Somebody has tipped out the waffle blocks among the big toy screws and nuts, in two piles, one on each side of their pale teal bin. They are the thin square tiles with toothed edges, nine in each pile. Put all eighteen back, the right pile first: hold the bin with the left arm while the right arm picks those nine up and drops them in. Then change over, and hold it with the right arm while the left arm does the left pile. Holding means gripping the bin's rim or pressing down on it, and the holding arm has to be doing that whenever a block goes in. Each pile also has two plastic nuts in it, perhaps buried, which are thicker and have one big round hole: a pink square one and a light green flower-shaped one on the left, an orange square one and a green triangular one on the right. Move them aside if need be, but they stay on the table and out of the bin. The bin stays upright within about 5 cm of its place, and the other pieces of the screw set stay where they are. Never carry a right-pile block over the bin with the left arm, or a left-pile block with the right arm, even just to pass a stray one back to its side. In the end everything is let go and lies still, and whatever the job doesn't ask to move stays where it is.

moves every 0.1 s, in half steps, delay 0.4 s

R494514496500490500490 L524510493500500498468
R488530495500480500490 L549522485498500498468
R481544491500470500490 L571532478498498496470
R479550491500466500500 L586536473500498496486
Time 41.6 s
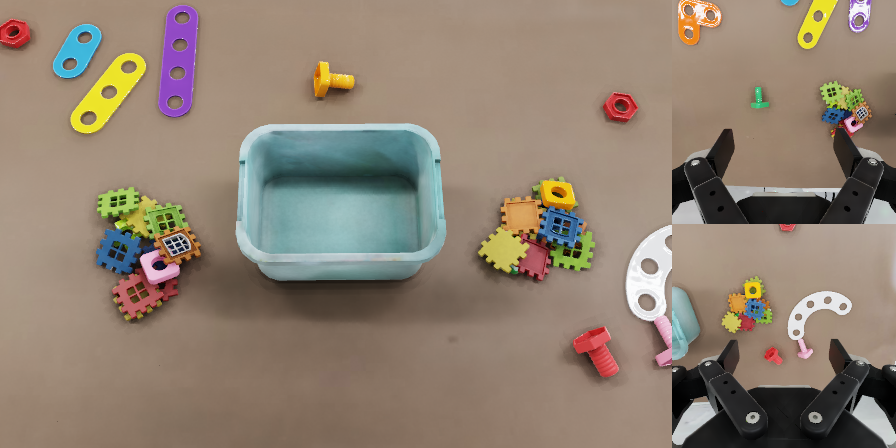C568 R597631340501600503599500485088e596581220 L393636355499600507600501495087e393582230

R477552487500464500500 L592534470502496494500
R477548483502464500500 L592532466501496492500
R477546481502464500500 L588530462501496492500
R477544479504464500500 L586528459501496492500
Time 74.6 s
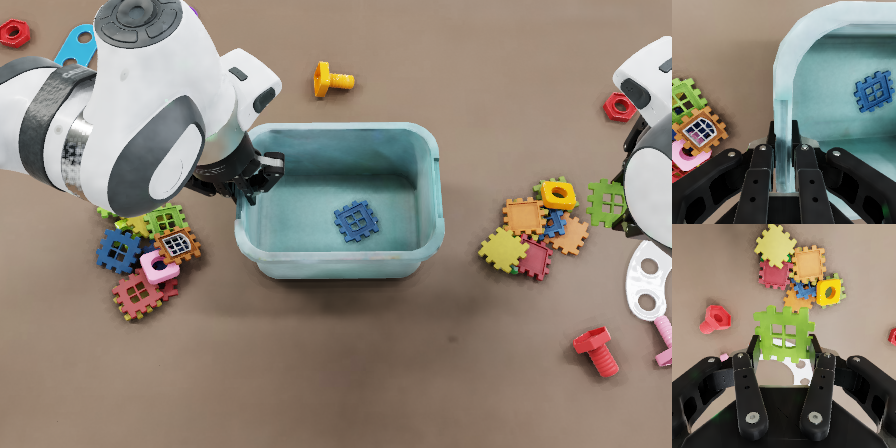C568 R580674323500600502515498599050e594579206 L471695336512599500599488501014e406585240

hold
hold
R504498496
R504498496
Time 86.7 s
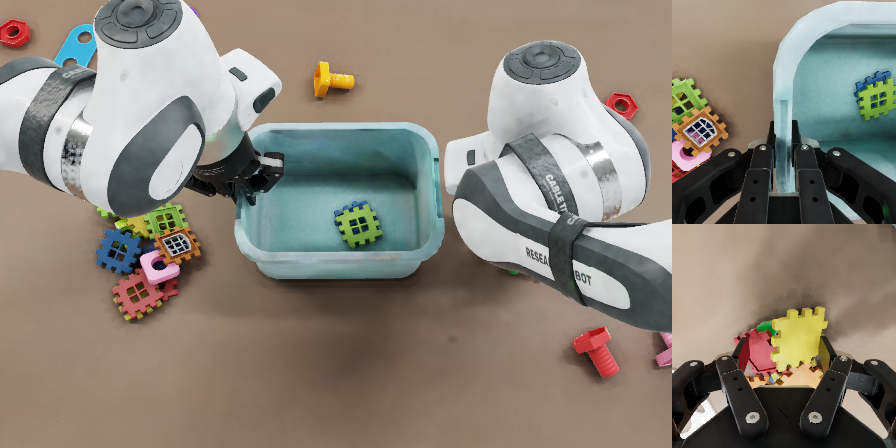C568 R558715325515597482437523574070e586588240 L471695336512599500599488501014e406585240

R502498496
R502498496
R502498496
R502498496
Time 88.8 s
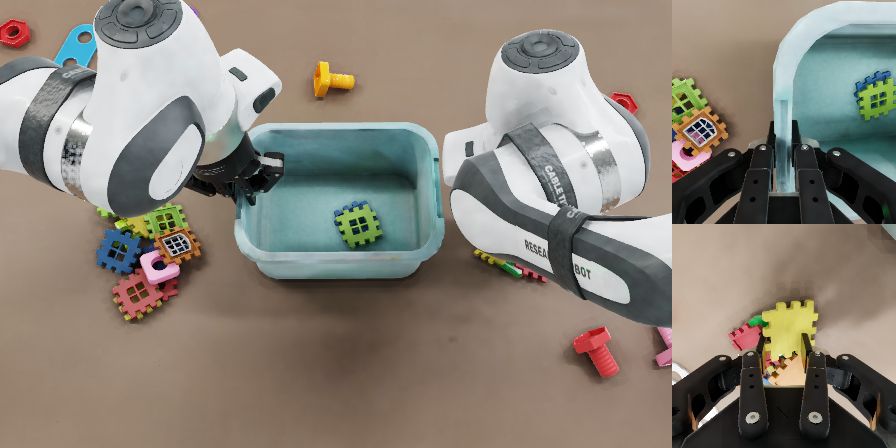C568 R558712326516597482437524574036e587588239 L471695336512599500599488501014e406585240

R539362480523500547495
R537362478525500549495
R531362478527500548495
R519402481520500535495
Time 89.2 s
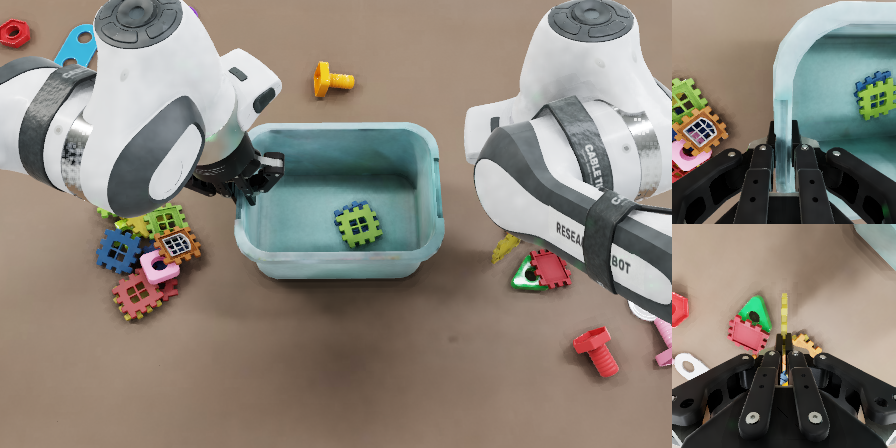C568 R559699327505599485437515576005e589585231 L471695336512599500599488501014e406585240

R509440481513498521495
R497474486509498511495
R489490491504498508495
R488494497504498508495
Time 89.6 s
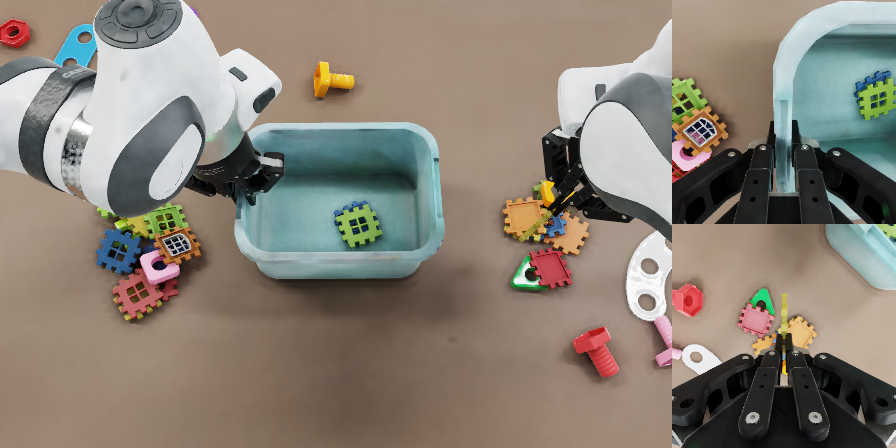C568 R565680326483598495437493577005e593580216 L471695336512599500599488501014e406585240

R488490499504498508495
R492490501506498506495
R498490500506498504495
R500492500
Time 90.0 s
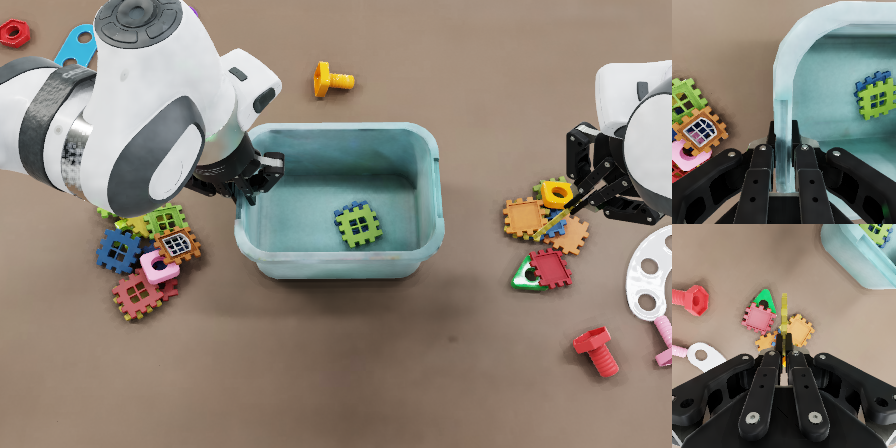C568 R566676324479598498438488578005e594580210 L471695336512599500599488501014e406585240

R502494498
hold
hold
hold
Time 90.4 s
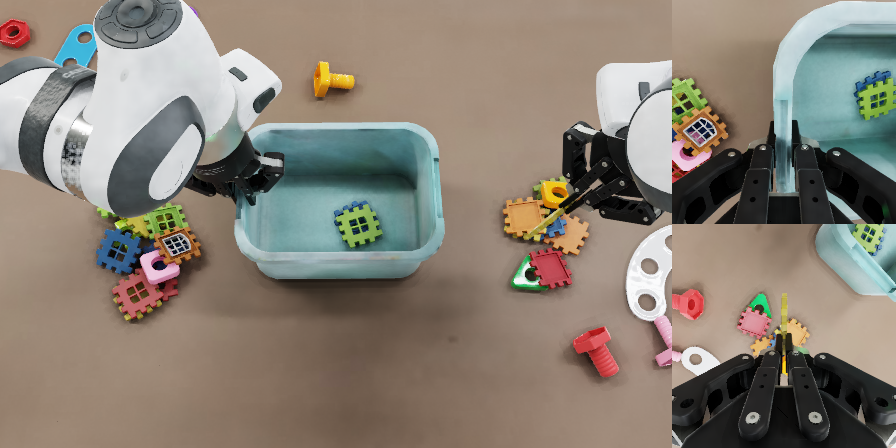C568 R565675324476597499437485576005e594580210 L471695336512599500599488501014e406585240

hold
hold
hold
hold
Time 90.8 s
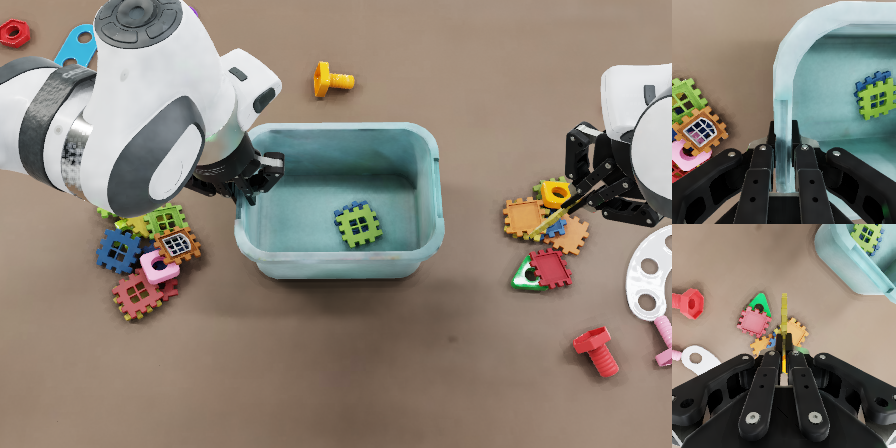C568 R565674324476597500437484576005e594579208 L471695336512599500599488501014e406585240

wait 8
R507514518492512497540
R514528529483524491540
R519540543475534488540
R521548555471538484540
R526550559469540480534
R528550560467540478521
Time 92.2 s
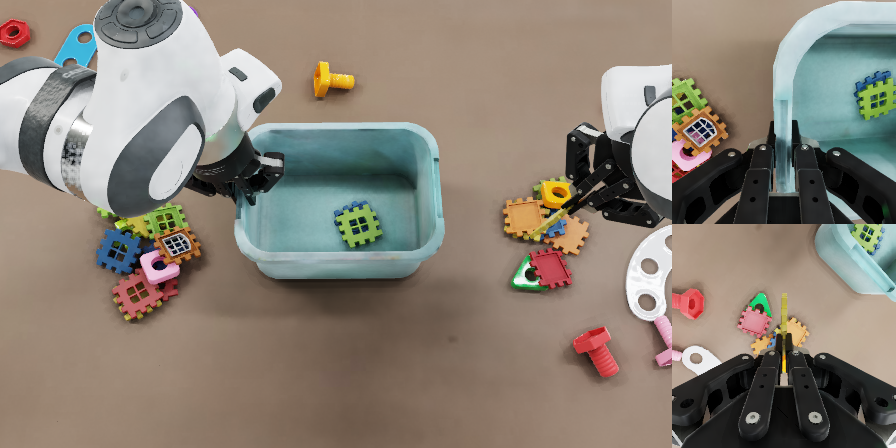C568 R566675324476597500439485578011e594580209 L471695336512599500599488501014e406585240

R530548558466540476508
R530546558468540476500
R530544558470540474500
R532544556470540474500
